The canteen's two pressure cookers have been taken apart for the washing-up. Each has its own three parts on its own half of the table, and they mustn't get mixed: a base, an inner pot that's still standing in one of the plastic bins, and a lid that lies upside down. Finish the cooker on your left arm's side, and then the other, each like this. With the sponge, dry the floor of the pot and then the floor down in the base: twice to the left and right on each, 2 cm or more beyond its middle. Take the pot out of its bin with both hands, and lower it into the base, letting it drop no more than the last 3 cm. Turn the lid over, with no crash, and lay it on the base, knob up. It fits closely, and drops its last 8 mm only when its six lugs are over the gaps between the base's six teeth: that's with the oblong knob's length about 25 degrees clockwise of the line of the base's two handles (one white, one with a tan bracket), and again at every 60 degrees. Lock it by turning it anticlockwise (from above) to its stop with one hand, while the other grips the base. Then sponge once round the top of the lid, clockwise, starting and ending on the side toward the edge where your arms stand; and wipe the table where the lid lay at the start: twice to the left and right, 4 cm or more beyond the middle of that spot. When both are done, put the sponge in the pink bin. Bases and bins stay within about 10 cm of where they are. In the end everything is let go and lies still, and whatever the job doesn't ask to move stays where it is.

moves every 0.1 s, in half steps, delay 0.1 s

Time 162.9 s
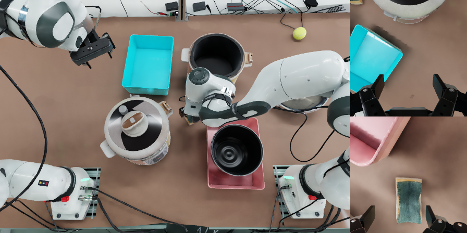C571 R520749342501600501414502448083e606609302 L429671365500600500414500450081e385590253

R480572507
R480556511
R478536513
R478524513
R478518511500500502460
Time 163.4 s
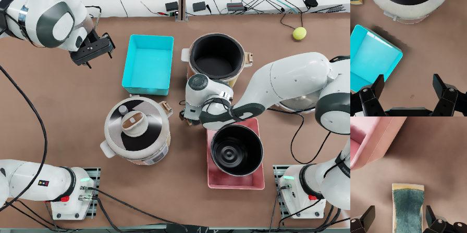C571 R520756342501600500415501448083e603613304 L429671365500600500414500450081e385590253

R478518511500500502460
R480520509498500502460
R482520509498500502460
R484520509498500502460
R488520508498500502460
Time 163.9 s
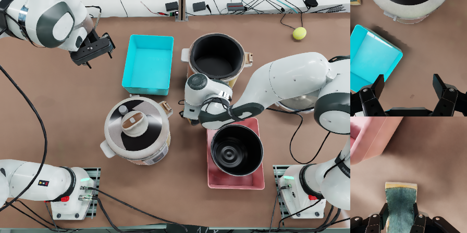C571 R519756342501600500414501448043e603613305 L429671365500600500414500450081e385590253

R490516506498500502460
R494516502500500500460
R496514502
R496514500
R496514500
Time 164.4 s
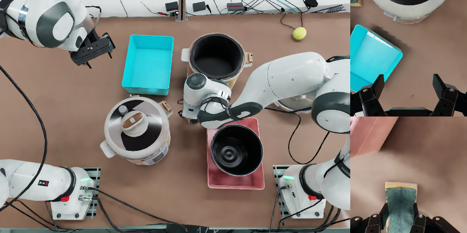C571 R518757343500600501414501448043e602614305 L429671365500600500414500450081e385590253

R496514500
R496456500498532502490
R498400500498566502490
R500346498498594500490
R508300490498604500490
R515274480498608498490
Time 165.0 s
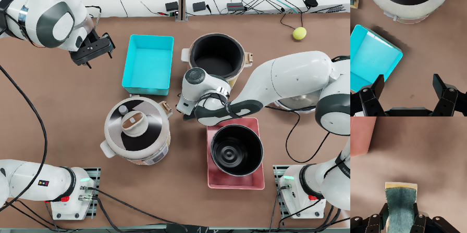C571 R515744346500600501401500486043e605610301 L429671365500600500414500450081e385590253

R519270473498610500490
R529286481496612500490
R532306493496612502490
R547342526494614502490
R558372554494614504490
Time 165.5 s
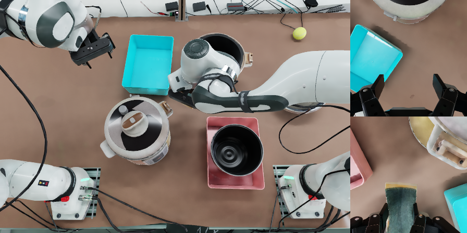C571 R517706348501600504417498556043e613599289 L429671365500600500414500450081e385590253

R573410588492614504490
R585436611492612504490
R590452625490612506490
R590458633490610506490
R582462635490610508490
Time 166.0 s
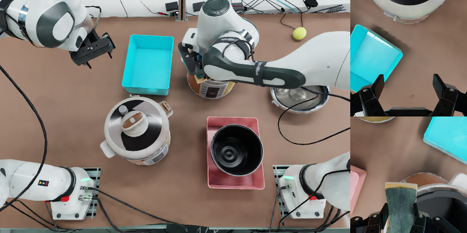C571 R534694373502600505477496597043e617598290 L429671365500600500414500450081e385590253

R574464636490610508490
R554492612490598508490
R537518587490586508490
R516530553490564508490
R505528528490548508490
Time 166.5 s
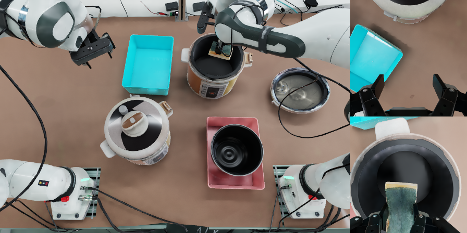C571 R548694397504600504539495592043e616602299 L429671365500600500414500450081e385590253

R494510506492528508490
R490492496494514510490
R488482490494506510490
R488480486494504510490
R488482486494502510490
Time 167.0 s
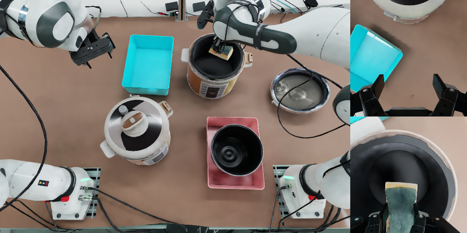C571 R549697400504600503549495587043e615605303 L429671365500600500414500450081e385590253

R491484484494502510490
R496486486494500508490
R500488488496500504490
R504490490
R504492490
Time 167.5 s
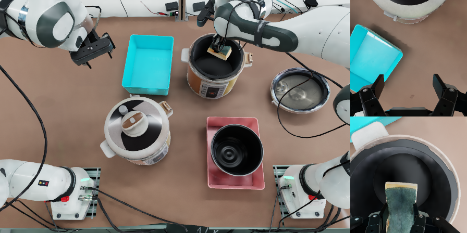C571 R547696399500600501551499586043e615605303 L429671365500600500414500450081e385590253

R502494490
R502498492
R502502494
R502504496
R504504498
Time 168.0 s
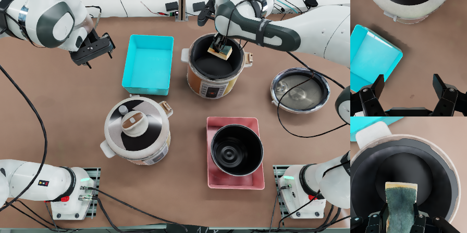C571 R547695398500600500550500587043e615605302 L429671365500600500414500450081e385590253

R502504498
hold
hold
hold
hold
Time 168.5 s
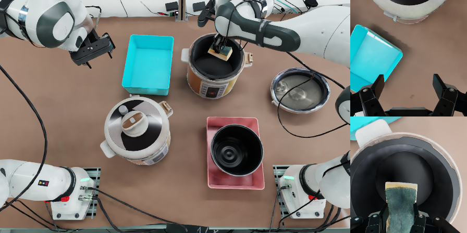C571 R547695398500600500550500587043e615605303 L429671365500600500414500450081e385590253

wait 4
R498542504
R494584506
R492628508
R490654510
R488670514
R485674518
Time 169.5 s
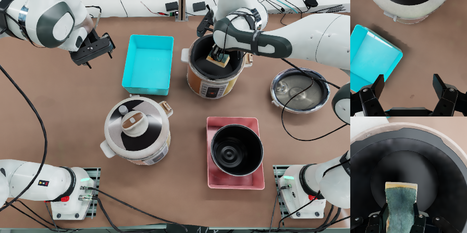C571 R547714397500600500549500587043e614607305 L429671365500600500414500450081e385590253

R487642518
R489606518
R497572518
R505550516
R525534517
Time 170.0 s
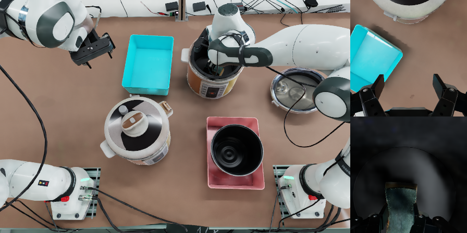C571 R546734398499600499549501587043e610614311 L429671365500600500414500450081e385590253

R544526515
R564528514
R578528510
R528526505
R484532501
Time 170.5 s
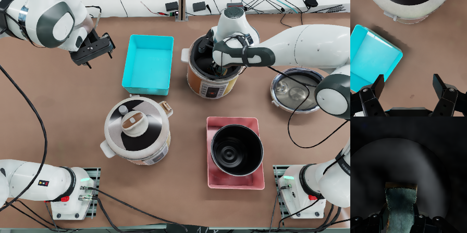C571 R552737400498600500551501586043e611614312 L429671365500600500414500450081e385590253

R430532498498496496490
R384532500500496496490
R370530502
R376530504
R454524513500500492490
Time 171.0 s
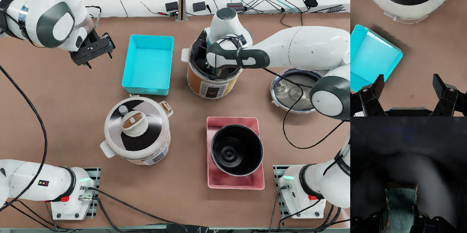C571 R539737397497600500549501587043e609616313 L429671365500600500414500450081e385590253

R523520517500502494490
R587520519500502494490
R629520518500502494490
R640524512500500494490
R634526502498500494490
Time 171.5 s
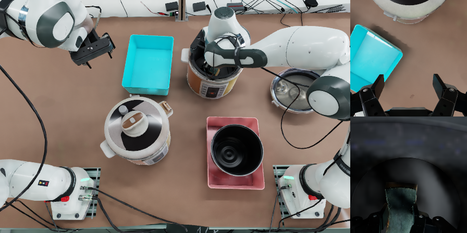C571 R546737400497600501550501587043e609616313 L429671365500600500414500450081e385590253

R560530492498500492490
R490534488498498494490
R424534488498496494490
R380532488498496494490
R370530492498498494490
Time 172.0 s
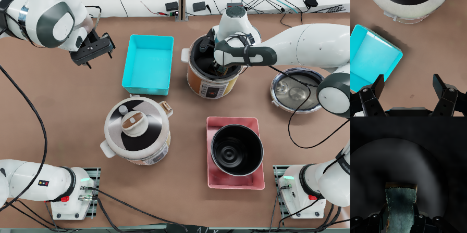C571 R548737399497600500549501587043e611614313 L429671365500600500414500450081e385590253

R380528502498500494490
R458524513500500492490
R527520519500502492490
R589520519500502492490
R633520518500502492490
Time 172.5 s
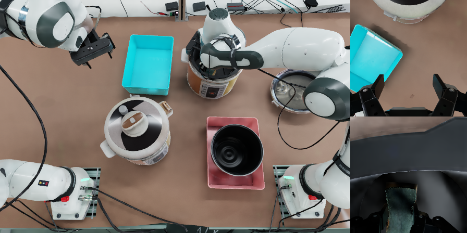C571 R537737398497600500549502587043e608617314 L429671365500600500414500450081e385590253

R644522513500500492490
R638526504500500492490
R572530494500498492490
R508534488498498492490
R466522487498498492490
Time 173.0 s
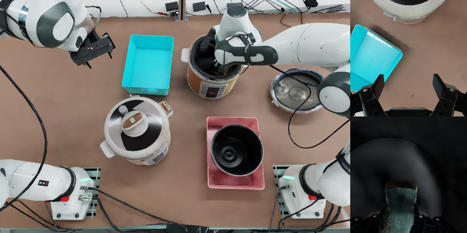C571 R553737401497600501551501586043e613613313 L429671365500600500414500450081e385590253

R442508490498498492490
R446450492498498492490
R456398497498500494490
R478348507500500494490
R496316510500502494490
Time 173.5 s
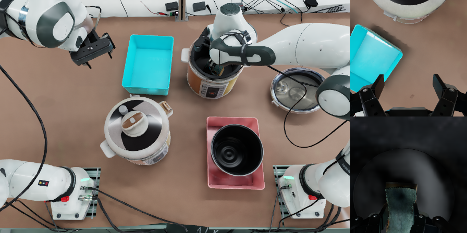C571 R545727399497600500548502588043e613611310 L429671365500600500414500450081e385590253

R504296506500502494490
R504290502500502494490
R500356502
R498424504
R496484506
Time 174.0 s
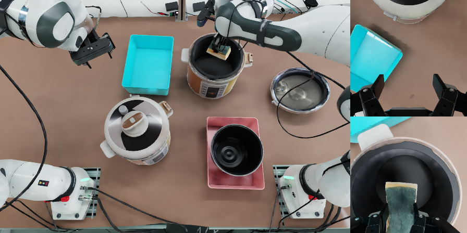C571 R546692399498600501548500588043e616605303 L429671365500600500414500450081e385590253

R496514506496504496490
R496518506496504496490
R494512508
R494504510
R494496510
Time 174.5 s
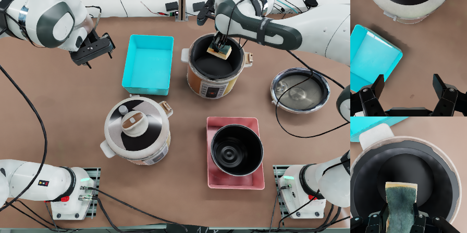C571 R546694399500600499549501587043e616605304 L429671365500600500414500450081e385590253

R496492506
R498494502
hold
R504500500
R506502500
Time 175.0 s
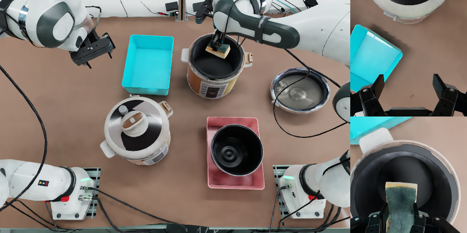C571 R544693399499600499550501587043e615606305 L429671365500600500414500450081e385590253

R508502500
R506502500
R506500500
R504500498
hold
hold
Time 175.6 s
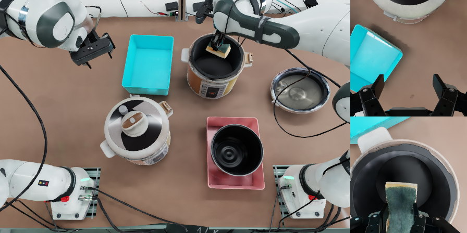C571 R545693400500600500550500587043e616605303 L429671365500600500414500450081e386590253

hold
R519452483500520500490 L548514488502494500500
R533404467500540500490 L601526475504488498500
R572416430502552500490 L645538465506484496500
R601442399502556502490 L671546459506482494500
R626492370500556504490 L677552462506482492494
R639530352500554504490 L677554468504482490494
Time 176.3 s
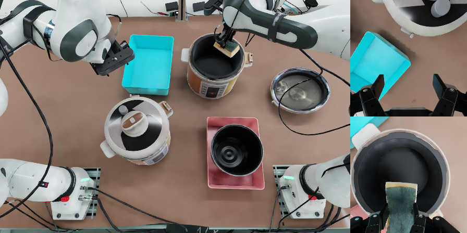C571 R557683391503600500573497568043e622599294 L451675356499600505419502441081e388590253

R639550346500552508490 L677556470502482490491
R635556344502552510490 L675556470502482490500
R631560348502552510490 L675552464502482492494
R629562352504554510490 L677550458502482492500
R608590371504552512490 L676548448502480490494
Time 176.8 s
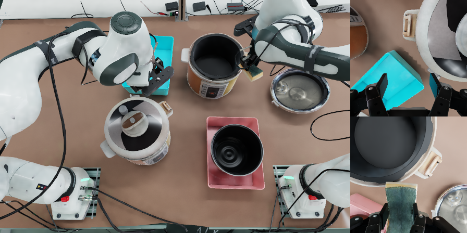C571 R583694367505600499591496541043e636590273 L480685346501599510428508432069e393591260

R591616391506550512490 L676550440500480490500
R558648426504544510490 L668550429500480488493
R534668453504538508490 L665552421498480488500
R511678476502534508490 L659552409498480488494
R498684494500532508490 L653554401498480490500
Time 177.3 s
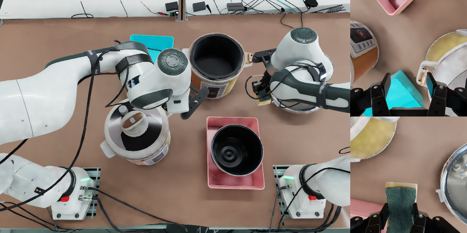C571 R595720352502600501599497517043e640590267 L507693330503599516438514423062e401593270

R494690504500530506490 L646554391498480490494
R492692508498530504490 L642554382498480490500
R492652510498522504490 L632556376498482490494
R492610510498514502490 L626556370498482490500
R492564514500508502490 L618556364498480490494
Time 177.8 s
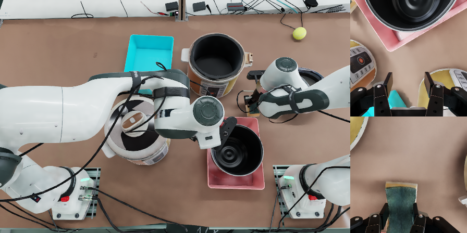C571 R596752351501600499600499503043e631593286 L528701306506598521449521416054e412598276

R491532518502506502490 L612556361498480492500
R491510518 L606558361498480494494
R493502516 L602560363500480496500
R494502514 L602562363500480496495
R496502512 L604564361500480496500
